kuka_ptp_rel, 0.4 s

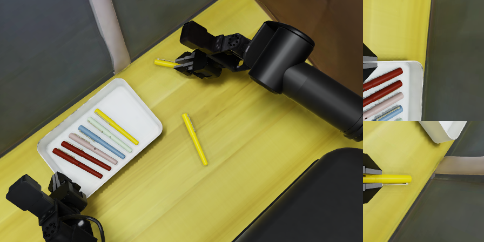R joints 4 -21 12 -107 4 45 32, 430 -177 20, 53 43 -73, 63 -78 0, 12. L joints 19 22 -2 -124 43 50 26, 382 230 53, 69 -6 -73, 3 -99 11, 2. Camera 169 37 857, 17 -14 -98, -63 -77 0

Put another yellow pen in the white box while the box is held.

R: PTP_REL {A1 0.03, A2 -0.45, A3 -0.27, A4 -6.22, A5 0.00, A6 5.87, A7 0.71}
R: GRIP(0.0)
L: GRIP(0.1)
